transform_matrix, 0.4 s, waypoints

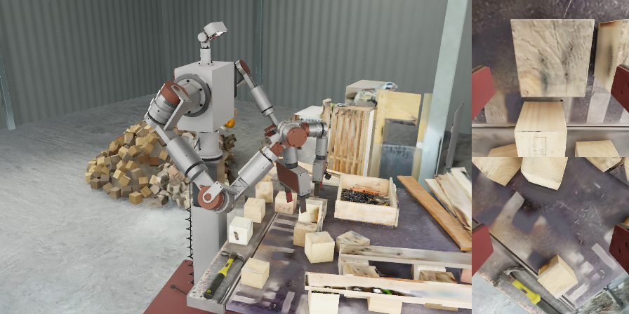R 472 -320 265, 13 12 -98, 68 -73 0, 84. L 505 110 141, 0 0 -100, -4 -100 0, 84. Base. Head 0 57. Camera 681 -1697 950, -29 89 -34, 95 31 0
right matrix: 0.720 0.681 0.135 0.472 0.671 -0.732 0.120 -0.320 0.180 0.004 -0.984 0.265; gripper: 0.084
left matrix: 0.999 -0.036 -0.004 0.505 -0.036 -0.999 0.001 0.110 -0.004 -0.001 -1.000 0.141; gripper: 0.084
base: 0.000 0.000 0.000
head: 0.000 1.000

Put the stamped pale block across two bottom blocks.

right matrix: 0.720 0.681 0.135 0.472 0.670 -0.733 0.119 -0.320 0.180 0.005 -0.984 0.265
left matrix: 0.999 -0.037 -0.004 0.506 -0.037 -0.999 0.000 0.110 -0.004 0.000 -1.000 0.161
base: 0.000 0.000 0.001
head: 0.000 0.999
